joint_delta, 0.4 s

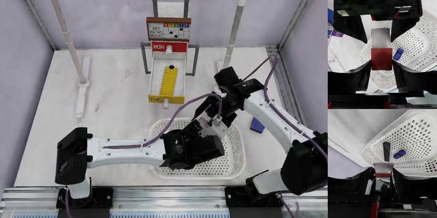R joints 23 80 65 -59 -17 65, 223 -126 158, 12 37 -92, -63 -69 -36, 71. L joints -82 101 81 -37 -40 -16, 163 -82 159, 69 -31 -65, -65 -67 -37, 63. Camera -175 0 944, 51 2 -86, 0 -100 -2

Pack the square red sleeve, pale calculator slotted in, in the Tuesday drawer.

R487508504500510483502 L500500497499492499459
